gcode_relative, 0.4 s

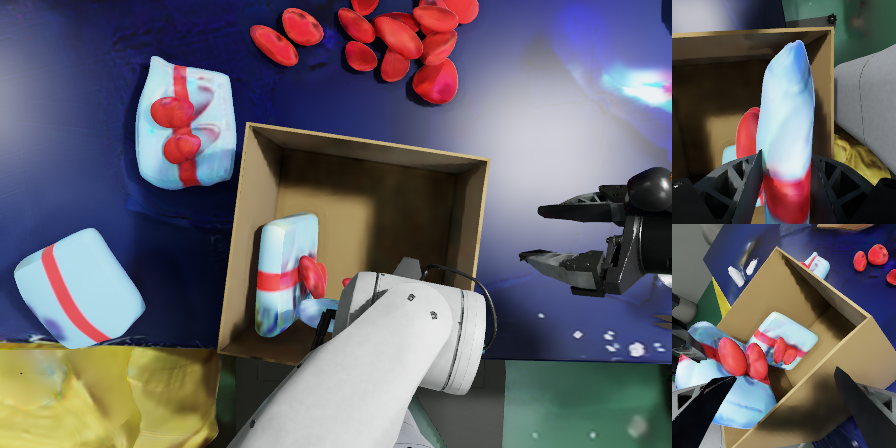R 315 -190 399, 0 81 -58, 60 -46 -65, 81. L 199 -31 381, -19 3 -98, -96 19 19, 28. Camera 336 -9 1098, -2 6 -100, 2 -100 -6

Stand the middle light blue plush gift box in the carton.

T1 G91 G1 X-0.1 Y-0.2 Z-0.3 A0.0 B0.0 C0.0 S81.8
T2 G91 G1 X-7.7 Y-10.0 Z-25.6 A1.1 B-1.8 C0.7 S0.0
